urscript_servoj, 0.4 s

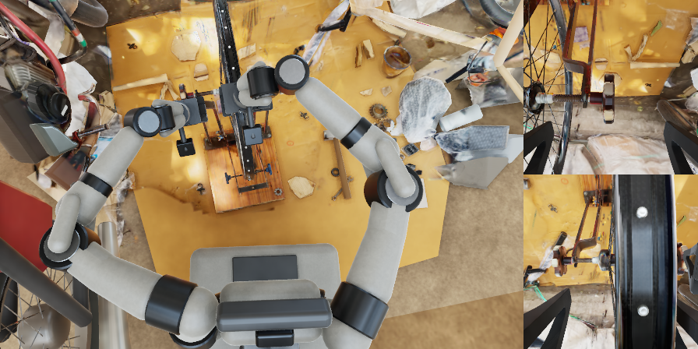R joints -92 23 -55 -78 -15 -51 -83, 482 46 558, 33 6 -94, -15 99 1, 69. L joints -75 60 -59 -101 -49 -39 -54, 523 223 446, 52 8 -85, -17 99 -1, 89. Camera 23 24 1359, 32 -2 -95, -2 -100 1
servoj([-1.6070, 0.4024, -0.9565, -1.3686, -0.2687, -0.8911, -1.4481]) # right
rq_move(58) # right
servoj([-1.3073, 1.0519, -1.0335, -1.7587, -0.8589, -0.6842, -0.9486]) # left
rq_move(2) # left

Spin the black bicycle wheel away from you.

servoj([-1.8084, 0.1934, -0.9042, -0.9004, 0.0639, -1.1473, -1.7294]) # right
rq_move(1) # right
rq_move(0) # left
